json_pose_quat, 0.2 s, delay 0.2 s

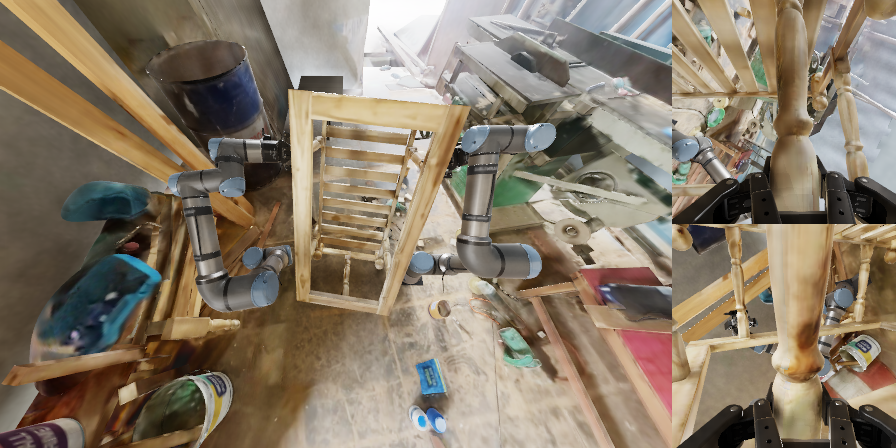R 210 -334 875, -23 95 -22, -50 -31 -81, 44. L 263 112 889, 27 -93 -25, 48 -9 87, 43. Camera -329 -19 1390, 49 2 -87, 3 -100 -1
{"right": {"position": [0.210, -0.334, 0.875], "rotation": [0.571, -0.769, 0.139, 0.252], "gripper": 0.044}, "left": {"position": [0.263, 0.112, 0.889], "rotation": [0.611, 0.736, 0.286, -0.051], "gripper": 0.043}}

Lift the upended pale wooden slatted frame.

{"right": {"position": [0.205, -0.332, 0.878], "rotation": [0.576, -0.766, 0.140, 0.248], "gripper": 0.034}, "left": {"position": [0.257, 0.112, 0.892], "rotation": [0.614, 0.733, 0.288, -0.050], "gripper": 0.030}}
